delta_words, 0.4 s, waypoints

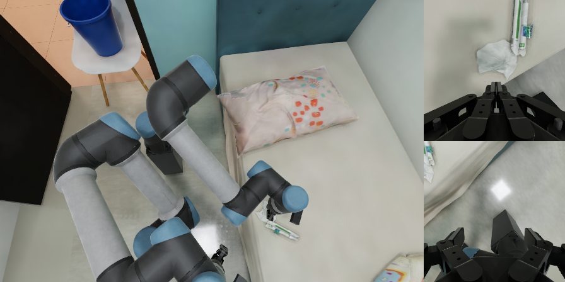R -1 728 -114, 2 100 1, -55 2 -83, 85. L 250 910 82, -1 100 1, -42 0 -91, 1. Camera 1492, 0 92 39, 100 0 0

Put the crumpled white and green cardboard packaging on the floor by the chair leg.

R right 0 L left 25 down 109 away 15 cw 12 close 1
